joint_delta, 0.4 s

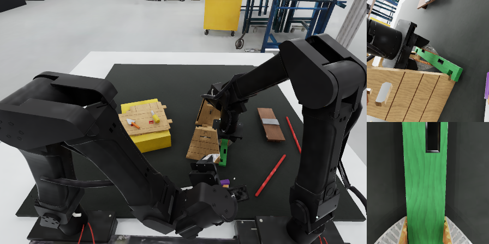R joints 29 109 63 -38 5 38, 309 -139 24, 13 -3 -99, -19 -98 1, 23. L joints -97 105 37 35 -63 30, 110 -90 117, 84 -48 -26, -44 -33 -84, 90. Camera -208 -4 563, 76 3 -65, 4 -100 0

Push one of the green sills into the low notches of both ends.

R501509514497497501477 L500500500500500500501
